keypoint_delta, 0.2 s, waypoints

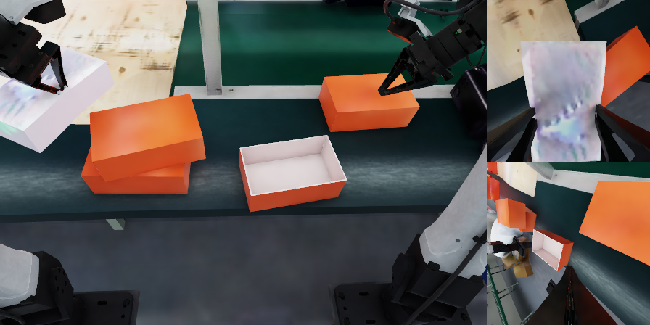R 261 391 432, -62 78 -3, 71 58 40, 0. L -302 334 377, 11 97 23, 92 -1 -40, 79. Camera 552, 2 82 57, 100 -2 0

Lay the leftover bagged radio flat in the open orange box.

R500500500500500499500500500 L536492489495499504520498509
